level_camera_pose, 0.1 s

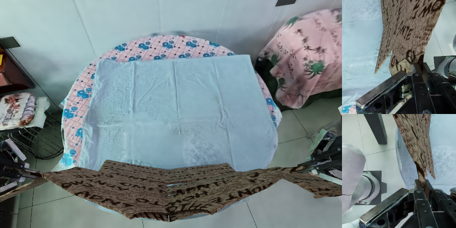R 322 485 148, -46 89 -1, -3 -1 100, 9. L -336 500 136, 56 83 3, -1 4 -100, 9. Camera 970, 0 85 53, 100 0 0
R580621287454589499497499600009 L416625284556583503499504400009

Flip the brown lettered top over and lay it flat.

R581611288456590498497500600000 L413615283551586502503500400000
